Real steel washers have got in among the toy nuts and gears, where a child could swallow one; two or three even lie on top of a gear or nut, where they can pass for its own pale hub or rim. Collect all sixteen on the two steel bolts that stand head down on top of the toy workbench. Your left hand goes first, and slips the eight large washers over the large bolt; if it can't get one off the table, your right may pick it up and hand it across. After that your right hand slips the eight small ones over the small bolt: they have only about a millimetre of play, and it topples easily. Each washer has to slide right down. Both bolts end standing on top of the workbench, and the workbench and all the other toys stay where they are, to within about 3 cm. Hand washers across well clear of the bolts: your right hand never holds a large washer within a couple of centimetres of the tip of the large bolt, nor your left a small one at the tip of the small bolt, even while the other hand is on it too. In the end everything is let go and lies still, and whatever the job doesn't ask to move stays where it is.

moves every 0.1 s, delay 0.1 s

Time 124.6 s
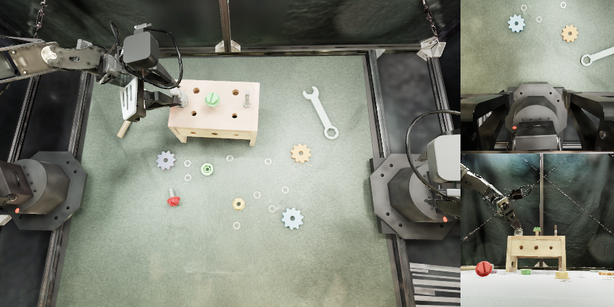C576 R570603260479598501499500400058 L466622313567573510487499599030

L502494502
L502494502
L503494502
L502496501
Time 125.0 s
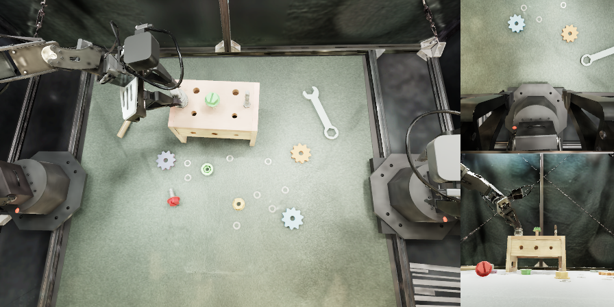C576 R570603260479598501499500400058 L466622314567573510487498599030

L501497501
L501497500
hold
hold
L500499500500500499520
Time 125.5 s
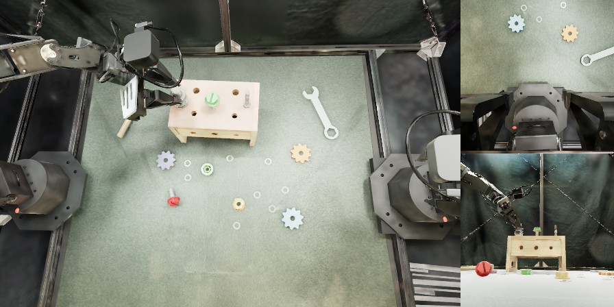C576 R570603260479598501499500400058 L466621314567573510487498599030

L501498500500500499520
L500499500500500499514
hold
hold
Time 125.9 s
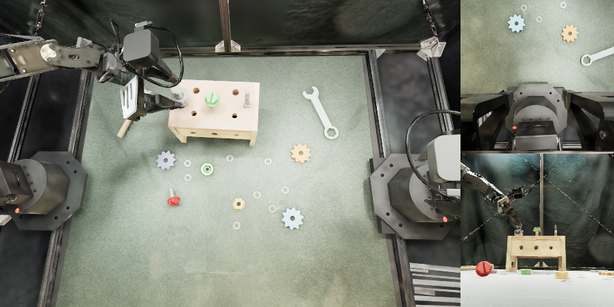C576 R570603260479598501499500400058 L466621314568573510487499599049

hold
hold
L496492500
L494484498
L479477493
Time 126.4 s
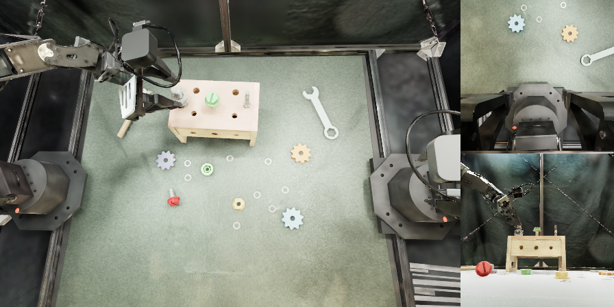C576 R570603260479598501499500400058 L466620313568572509488499599049

L465474489
R493506500500500500474 L447490481499500505500
R487511499500500500474 L437511473498501511500
R475522498500500500485 L434516463497502517500
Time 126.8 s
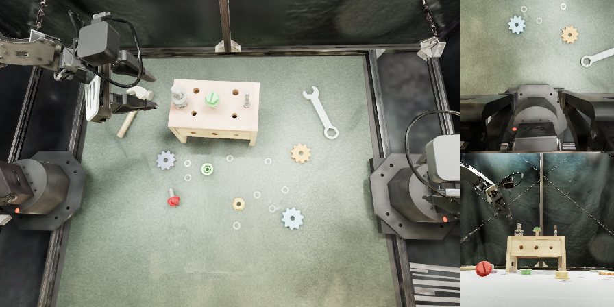C576 R569603260479598501499500400041 L454612308567573509489498599049

R466530497500500501500 L435512458497503521500
R455539495499500502500 L439501452497505525500
R449544494499500503500 L444494448497507527500
R447547494499500503500 L447487447497507526500
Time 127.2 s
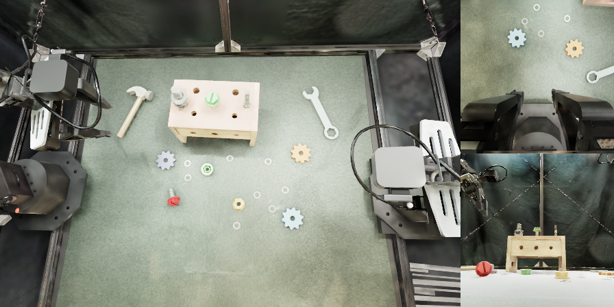C576 R556613259477597500499500400033 L431613292549587504493499600049

R446546494499500504500 L449481450498506525500
R446546494499500504500 L453481454499505521500
R446545493499500505500 L458482458500504517500
R446545493499500505500 L468487470501502510500
